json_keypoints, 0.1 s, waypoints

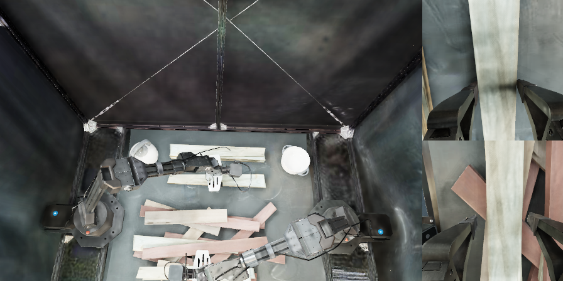R -188 62 77, -2 26 -97, 100 2 -1, 62. L 180 -9 21, 1 -24 -97, -100 -1 0, 47. Camera -190 11 1251, 41 1 -91, 3 -100 0
{"right": {"points": [-186.1, 31.3, 192.6, -228.9, 61.3, 77.1, -147.0, 63.0, 76.2]}, "left": {"points": [179.2, 20.6, 137.5, 146.3, -9.1, 21.0, 213.5, -8.6, 21.3]}}

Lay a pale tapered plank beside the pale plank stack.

{"right": {"points": [-183.1, 29.8, 180.8, -225.4, 59.8, 64.9, -142.6, 60.5, 64.5]}, "left": {"points": [176.6, 19.4, 132.7, 149.9, -10.0, 16.2, 204.8, -9.5, 16.4]}}
